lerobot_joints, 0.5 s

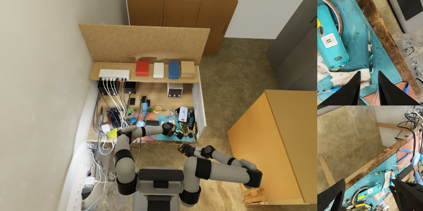R joints -48 91 -85 -127 -61 -22 -7, 247 -165 140, 18 54 -82, 25 78 57, 67. L joints -53 9 -80 -87 -24 38 -68, 404 -74 78, 0 -2 -100, -84 54 -1, 23. Camera -110 21 1369, 51 0 -86, 5 -100 3
{"right_j1.pos": -48.2, "right_j2.pos": 91.1, "right_j3.pos": -85.5, "right_j4.pos": -127.3, "right_j5.pos": -60.7, "right_j6.pos": -22.1, "right_j7.pos": -7.2, "right_grip.pos": 75, "left_j1.pos": -52.6, "left_j2.pos": 9.3, "left_j3.pos": -80.3, "left_j4.pos": -87.4, "left_j5.pos": -23.5, "left_j6.pos": 38.2, "left_j7.pos": -68.0, "left_grip.pos": 26}

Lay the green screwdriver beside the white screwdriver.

{"right_j1.pos": -48.2, "right_j2.pos": 91.1, "right_j3.pos": -85.5, "right_j4.pos": -127.3, "right_j5.pos": -60.7, "right_j6.pos": -22.1, "right_j7.pos": -7.2, "right_grip.pos": 76, "left_j1.pos": -51.7, "left_j2.pos": 9.1, "left_j3.pos": -80.7, "left_j4.pos": -86.5, "left_j5.pos": -23.9, "left_j6.pos": 38.5, "left_j7.pos": -67.5, "left_grip.pos": 26}
